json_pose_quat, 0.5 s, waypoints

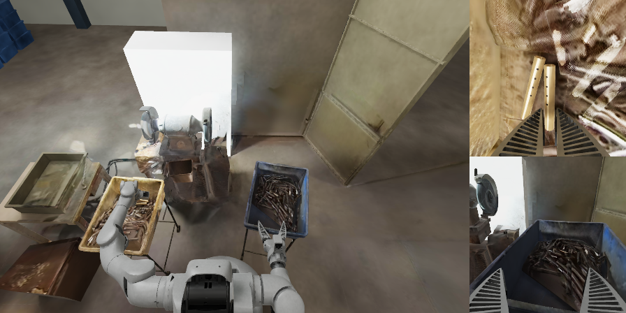R 344 -281 902, 94 -4 -34, -4 -100 2, 119. L 582 573 670, 18 28 -94, -97 -10 -22, 17. Camera -105 -52 2024, 63 -3 -78, -2 -100 2
{"right": {"position": [0.344, -0.281, 0.902], "rotation": [0.020, 0.819, -0.008, 0.573], "gripper": 0.119}, "left": {"position": [0.582, 0.573, 0.670], "rotation": [0.166, -0.742, 0.649, 0.025], "gripper": 0.017}}

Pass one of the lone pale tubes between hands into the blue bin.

{"left": {"position": [0.582, 0.571, 0.668], "rotation": [0.164, -0.743, 0.648, 0.022], "gripper": 0.016}}
